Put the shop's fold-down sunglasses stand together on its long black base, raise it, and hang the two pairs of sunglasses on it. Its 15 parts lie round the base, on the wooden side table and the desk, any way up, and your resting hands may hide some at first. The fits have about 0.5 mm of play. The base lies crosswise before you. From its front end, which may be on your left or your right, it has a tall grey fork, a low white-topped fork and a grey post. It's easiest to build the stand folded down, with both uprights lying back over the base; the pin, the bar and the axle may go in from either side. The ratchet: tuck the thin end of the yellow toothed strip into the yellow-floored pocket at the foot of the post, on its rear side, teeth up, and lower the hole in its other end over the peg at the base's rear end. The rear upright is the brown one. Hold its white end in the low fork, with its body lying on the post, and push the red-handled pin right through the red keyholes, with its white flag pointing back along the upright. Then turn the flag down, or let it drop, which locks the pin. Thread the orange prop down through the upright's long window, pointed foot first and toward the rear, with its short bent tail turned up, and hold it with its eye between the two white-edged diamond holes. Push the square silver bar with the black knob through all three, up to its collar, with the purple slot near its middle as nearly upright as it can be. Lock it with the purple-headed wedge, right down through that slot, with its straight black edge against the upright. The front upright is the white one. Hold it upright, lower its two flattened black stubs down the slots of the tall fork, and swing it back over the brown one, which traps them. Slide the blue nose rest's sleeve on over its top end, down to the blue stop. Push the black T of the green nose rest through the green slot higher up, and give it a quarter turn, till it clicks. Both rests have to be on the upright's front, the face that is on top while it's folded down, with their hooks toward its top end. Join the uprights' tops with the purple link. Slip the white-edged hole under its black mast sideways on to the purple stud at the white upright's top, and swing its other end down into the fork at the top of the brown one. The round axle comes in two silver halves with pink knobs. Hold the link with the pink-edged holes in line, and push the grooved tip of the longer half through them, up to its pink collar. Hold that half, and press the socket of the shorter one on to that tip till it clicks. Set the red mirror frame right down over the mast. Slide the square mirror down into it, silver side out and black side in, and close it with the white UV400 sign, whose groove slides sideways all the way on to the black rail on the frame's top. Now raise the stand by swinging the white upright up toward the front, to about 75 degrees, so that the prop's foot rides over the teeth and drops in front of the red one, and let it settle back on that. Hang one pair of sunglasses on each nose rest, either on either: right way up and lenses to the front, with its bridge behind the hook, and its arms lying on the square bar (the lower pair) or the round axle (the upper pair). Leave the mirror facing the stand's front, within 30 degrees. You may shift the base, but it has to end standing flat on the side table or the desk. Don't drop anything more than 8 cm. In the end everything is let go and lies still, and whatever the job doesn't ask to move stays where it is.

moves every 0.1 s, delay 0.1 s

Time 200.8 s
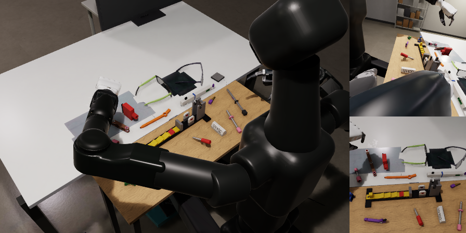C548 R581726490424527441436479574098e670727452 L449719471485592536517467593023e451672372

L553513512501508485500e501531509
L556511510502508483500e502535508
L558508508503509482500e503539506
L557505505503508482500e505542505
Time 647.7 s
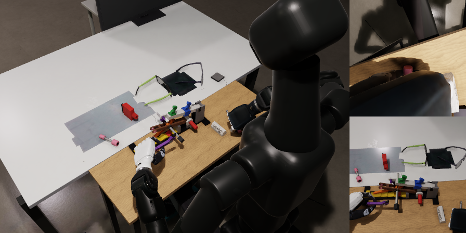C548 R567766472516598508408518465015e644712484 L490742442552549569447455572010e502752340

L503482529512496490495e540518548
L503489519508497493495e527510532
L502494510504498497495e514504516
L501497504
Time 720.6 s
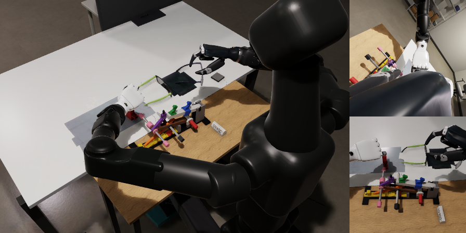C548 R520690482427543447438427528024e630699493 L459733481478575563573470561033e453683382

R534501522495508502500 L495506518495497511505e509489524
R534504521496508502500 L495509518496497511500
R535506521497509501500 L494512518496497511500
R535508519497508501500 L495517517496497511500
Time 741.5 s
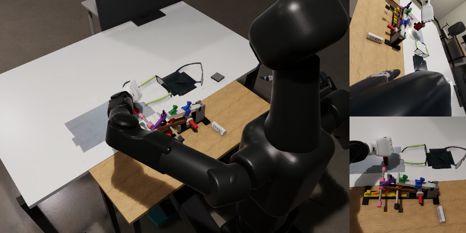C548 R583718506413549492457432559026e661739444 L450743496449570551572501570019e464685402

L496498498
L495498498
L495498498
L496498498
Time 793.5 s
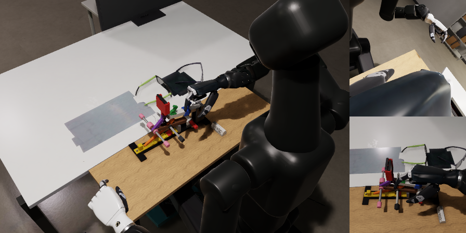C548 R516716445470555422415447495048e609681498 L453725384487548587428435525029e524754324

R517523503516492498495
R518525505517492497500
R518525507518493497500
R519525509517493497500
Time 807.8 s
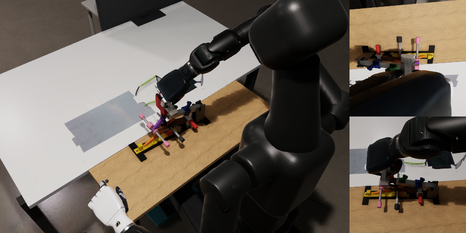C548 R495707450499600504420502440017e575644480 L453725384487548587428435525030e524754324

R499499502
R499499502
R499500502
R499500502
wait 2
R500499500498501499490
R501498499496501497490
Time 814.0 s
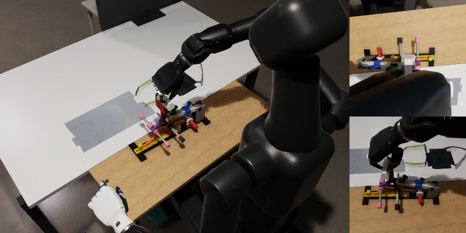C548 R493706454508599492419502441017e573647480 L453725384487548587428435525030e524754324

R502499495
R502499495
R501499496
R501499497
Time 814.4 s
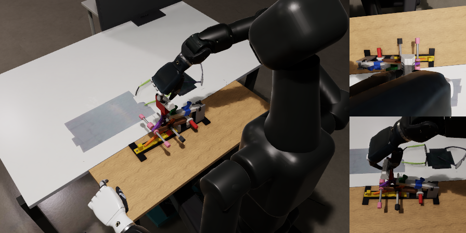C548 R493706454508599492420502441017e573647480 L453725384487548587428435525030e524754324

R501499498
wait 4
R499501501502500502506
R499501502505500504500
R499502503504500503500
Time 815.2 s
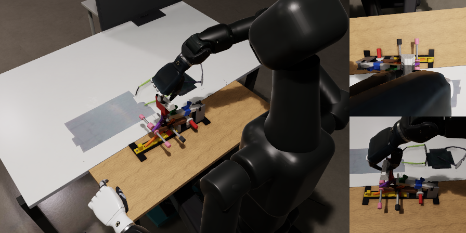C548 R493707453506600494420501440017e573647480 L453725384487548587428435525030e524754324

R498501504
R497500505500501499500
R497499505498500498500
R497500505499500500500
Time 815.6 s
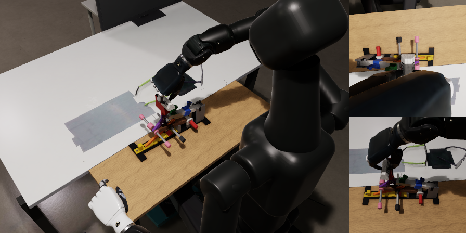C548 R493706454507600493420502439017e573647481 L453725384487548587428435525030e524754324

R496501505
R497501505502501501500
R497501505504501502500
R498501504503501502500e501504502
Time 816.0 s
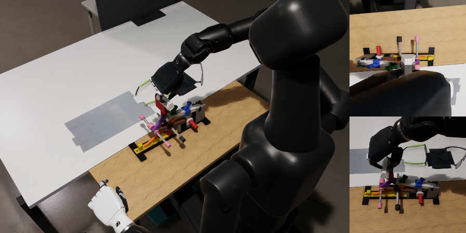C548 R492707455506600494420502440017e573648481 L453725384487548587428435525030e524754324

R499500503e501505502
R499500502
R499501504
R499500504
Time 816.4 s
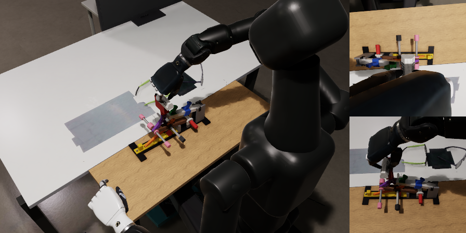C548 R492707455505600495420501440017e573648481 L453725384487548587428435525030e524754324

R499500504
R499500503
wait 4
R499500501498500498500
R498500502496500497500
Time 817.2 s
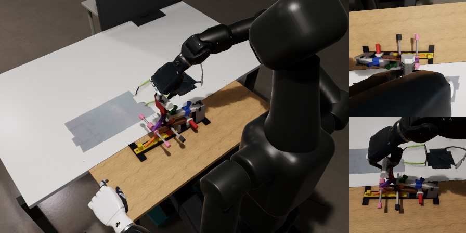C548 R492706456506600494420502440017e573649481 L453725384487548587428435525030e524754324

R498501502
R498501501500499500500
R499502500
R499501499501499501500
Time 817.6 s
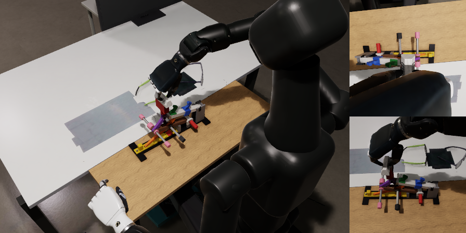C548 R491707457506600494419502441017e572649481 L453725384487548587428435525030e524754324

R499500499498499499500
R499499499496499497500
R498500500498499499500
R498501501502499501500e500506502
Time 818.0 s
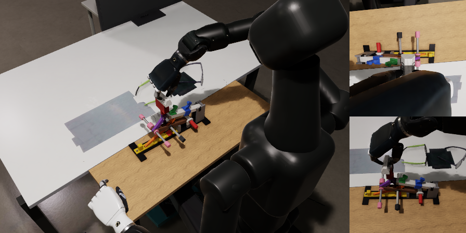C548 R490706459507600493420502440017e572650481 L453725384487548587428435525030e524754324

Re501505502
R500501497
R501500497
R501500497
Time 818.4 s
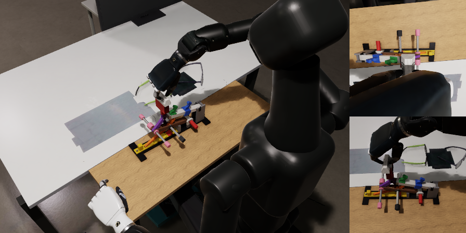C548 R490707459507600494420502440017e571651481 L453725384487548587428435525030e524754324

R501500497
R500500497
R500500497
R500500498
hold
R499500501501500501500
R498500502502500502500
R499501502500500500500
R498501503498500499500
R497502504
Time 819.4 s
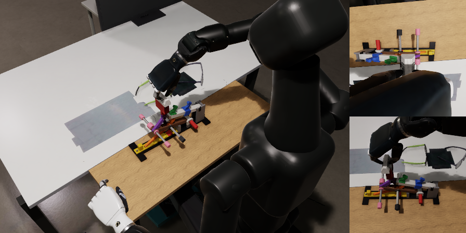C548 R489707460506600495420502440017e571652481 L453725384487548587428435525030e524754324

R497502504500501500500
R497501503501500501500
R497501503
R497501504500500500500
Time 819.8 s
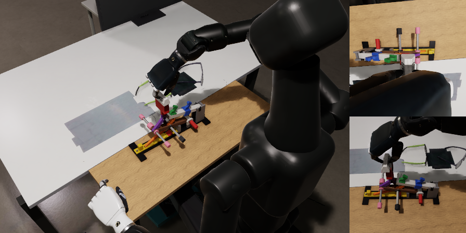C548 R488707461506600495420501440017e571652481 L453725384487548587428435525030e524754324

R498501504498501499500
R498501504500501500500
R498502505502500501500
R499501502
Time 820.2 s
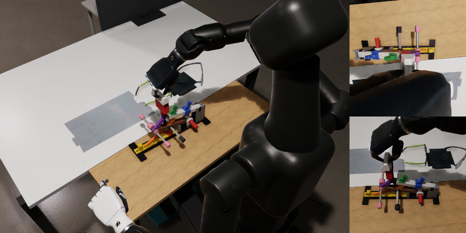C548 R488707462506600495420501440017e570653481 L453725384487548587428435525030e524754324

hold
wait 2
R499501501501500501500
R498501502502500501500
R498500503
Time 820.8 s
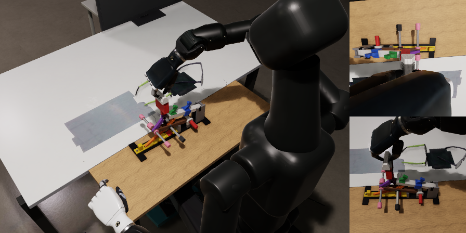C548 R487707462505600496420501440017e570653481 L453725384487548587428435525030e524754324

R497501503
R498502503
R498501504499501499500
R499501504
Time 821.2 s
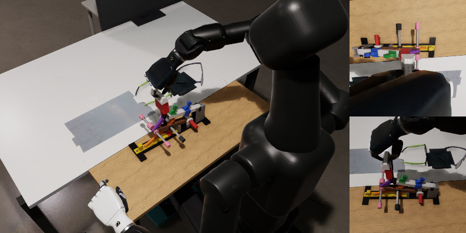C548 R487707462505600496421502439017e570653480 L453725384487548587428435525030e524754324

R499501503
R500501502
R500501502
R500501502
hold
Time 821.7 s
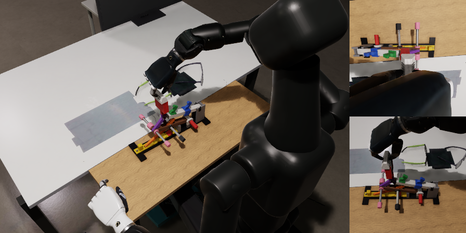C548 R487707463505600495420501440017e569653480 L453725384487548587428435525030e524754324

hold
R501500500
R501500499
R502500498
R502499497
R501499498501500501514
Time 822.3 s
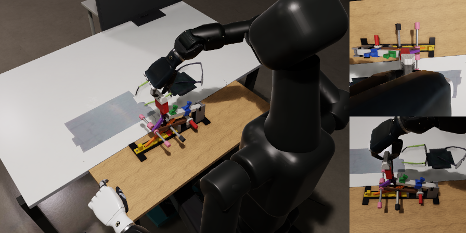C548 R487707462505600495419501441017e570653480 L453725384487548587428435525030e524754324

R501499499501499501506
hold
hold
hold
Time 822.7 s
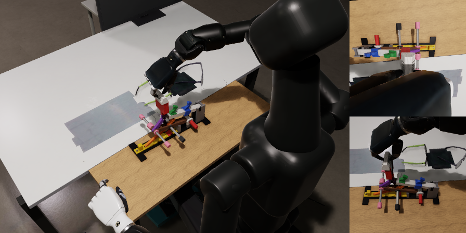C548 R487707463505600496419502441018e570653480 L453725384487548587428435525030e524754324

hold
R500499499500500500512
R500499499500500500512
R500500499500500500507
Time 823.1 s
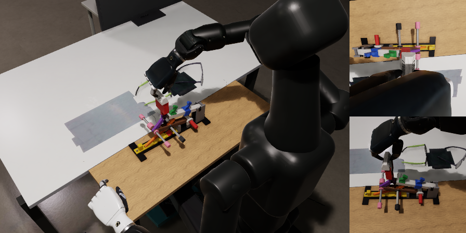C548 R487707463505600496420501441023e570653481 L453725384487548587428435525030e524754324

hold
hold
hold
R500500500500500500511
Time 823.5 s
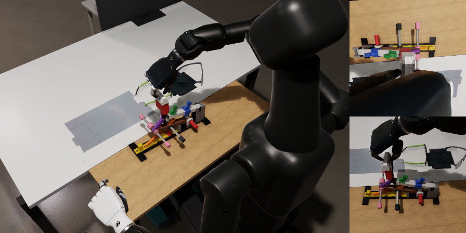C548 R487707462505600496420502440025e570653481 L453725384487548587428435525030e524754324

R500500500499500500511
R500500500500500500507
hold
hold
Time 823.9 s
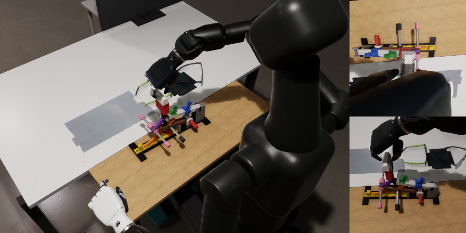C548 R487707463505600496420502441031e570652480 L453725384487548587428435525030e524754324

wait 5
R501492500
R502484500
R503479500501500501500
R503478499503499502500
R506476499508500506500
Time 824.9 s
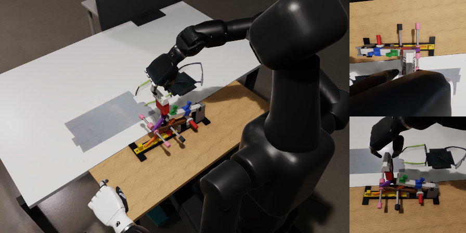C548 R488701463503600499420502441031e573648480 L453725384487548587428435525030e524754324

R507473498512500509500
R506480498508499506500
R503490499502499502500
R500497501
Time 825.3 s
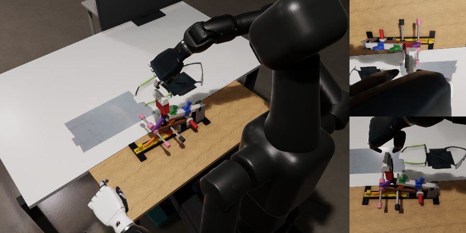C548 R490694462497600507420502440031e576643480 L453725384487548587428435525030e524754324

hold
hold
R492499487497499501500
R485498474494497502500
R481497466492496502500
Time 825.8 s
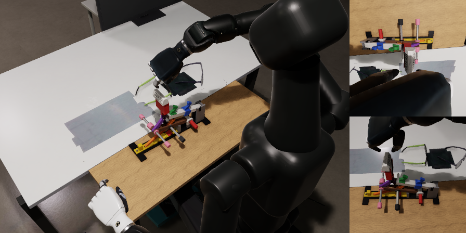C548 R488694458495600504421499439031e574643479 L453725384487548587428435525031e524754324

R482499464493496501500
R484500463494495500500
R486500463494495500500
R491503462496493499500
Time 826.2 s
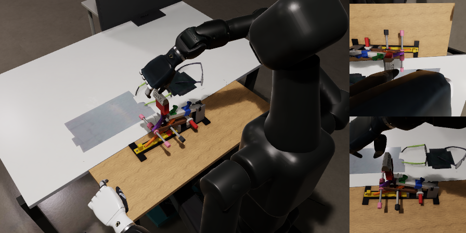C548 R482694445495600495424493435031e567645475 L453725384487548587428435525031e524754324

R495506461498492498500
R497507461499491498500
R503511462503490497500
R509516464506488496500
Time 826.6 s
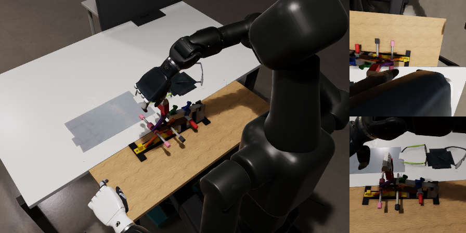C548 R481696431498600493431494428031e561646470 L453725384487548587428435525031e524754324

R510516469506489496500
R513519474509489496500
R517521477513488496500
R520523480514487495500
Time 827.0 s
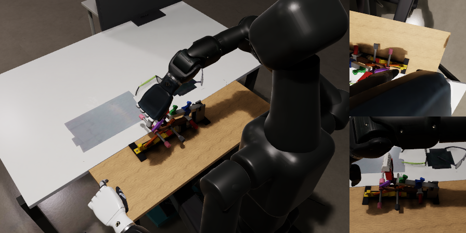C548 R486703421503600505443506418031e557645465 L453725384487548587428435525031e524754324

R520522484515487496500
R519522491515488497500
R520521494515488497500
R520520499516489497500
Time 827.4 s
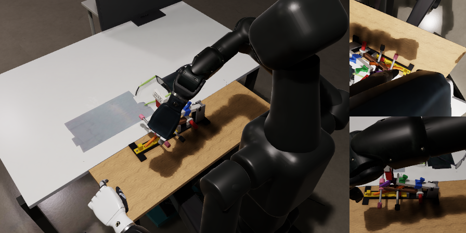C548 R494713417505596528460528413031e554643460 L453725384487548587428435525031e524754324

R519520502516489497500
R518519505516489497500
R518518508516490498500
R519517510517490498500
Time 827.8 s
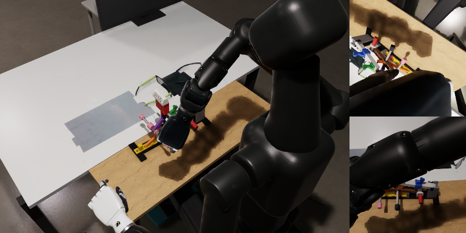C548 R501720420502587549474548416031e552641456 L453725384487548587428435525031e524754324

R518516512517490498500e496488483
R517514515516490498496e497487482
R516512517517490499500
R515512519517490499500
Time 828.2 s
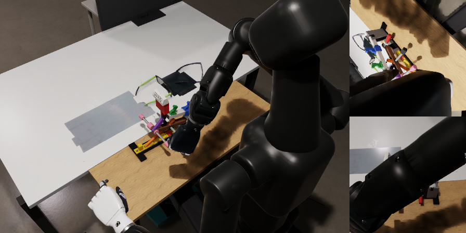C548 R507725426497575566484564425031e551638451 L453725384487548587428435525031e524754324

R516512519516490499500
R515511521516491499500e496493484
R514510523516491499500e495493482
R513508526517490499500
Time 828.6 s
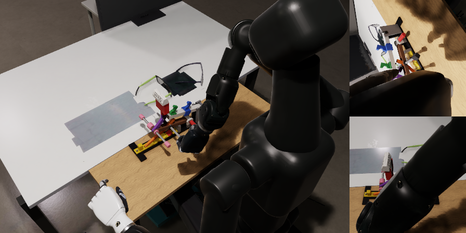C548 R512729435487559580493580440031e550637447 L453725384487548587428435525031e524754324

R513508527517490499500
R512507528517491499500
R511507528516492500500
R508507531516492501500
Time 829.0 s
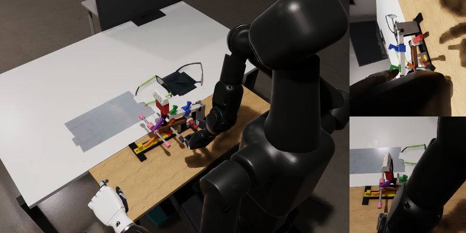C548 R516731446476538589500592460031e548638444 L453725384487548587428435525031e524754324

R506509533516492502500
R499511533514495505500
R495512529511497506500
R493512523508498505500
